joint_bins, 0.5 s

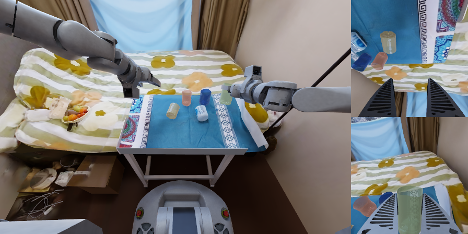R joints 40 -76 -124 -125 102 10 -41, 641 -244 163, 82 8 -57, -1 -99 -16, 62. L joints -81 46 155 -120 42 2 -28, 622 159 201, 62 -19 -76, 16 98 -11, 86. Base. Head 0 51. Camera 47 25 631, 65 1 -76, 1 -100 -1

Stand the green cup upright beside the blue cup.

111 152 108 150 83 183 117 123 128 128 128 128 128 128 128 186 128 128 128 128 128
